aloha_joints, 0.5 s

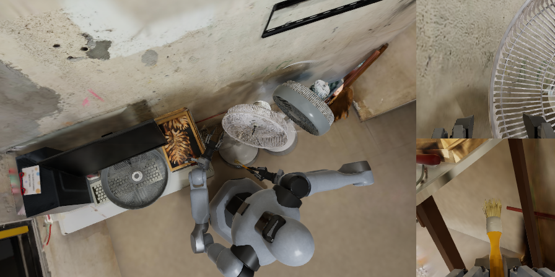R joints -138 45 19 119 33 31 11, 154 -233 0, 85 19 -49, 9 -97 -23, 14. L joints 38 -80 16 -91 -27 13 29, 433 -280 207, 20 -98 -3, -97 -20 11, 51. Camera 307 32 1554, 11 -17 -98, -80 -60 2
[0.666, -1.390, 0.287, -1.582, -0.468, 0.232, 0.504, 0.57, -2.407, 0.777, 0.340, 2.083, 0.580, 0.537, 0.189, 0.15]

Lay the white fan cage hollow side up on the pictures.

[0.623, -1.382, 0.349, -1.562, -0.518, 0.206, 0.455, 0.56, -2.414, 0.830, 0.352, 2.064, 0.548, 0.527, 0.172, 0.00]
